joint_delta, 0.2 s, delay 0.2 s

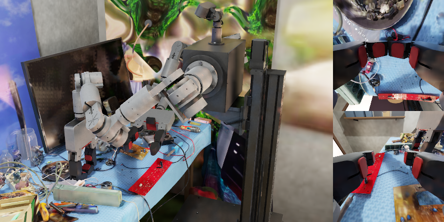R joints -20 78 128 70 -127 -47 16, 298 135 94, -7 96 -27, 100 7 0, 106. L joints -139 -79 143 -84 -45 107 -55, 482 316 -10, 1 0 -100, 0 -100 0, 0. Camera -420 1593 866, 35 -87 -34, -93 -37 0

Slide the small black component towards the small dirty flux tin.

R500500500500500500500499 L503501500489499507489500
